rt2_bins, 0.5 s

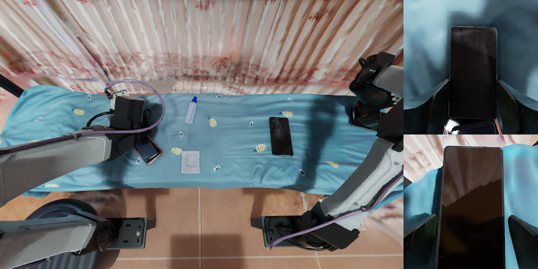R 370 -641 38, -26 -83 -49, -95 30 0, 86. L 336 246 22, 66 31 -69, 41 -91 -2, 56. Camera 56 7 563, 42 0 -91, -1 -100 0

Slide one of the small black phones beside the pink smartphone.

0 129 132 155 123 117 129 0 132 135 143 126 112 128 152
